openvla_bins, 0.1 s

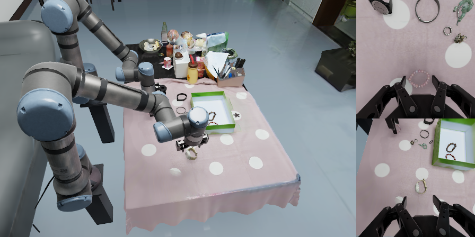R 58 136 1082, -4 46 89, 96 -22 16, 76. L -162 -43 1405, 0 69 72, 17 71 -68, 78. Camera 996, 0 -69 -72

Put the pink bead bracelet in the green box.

128 128 128 128 128 128 221 128 128 128 128 128 128 225
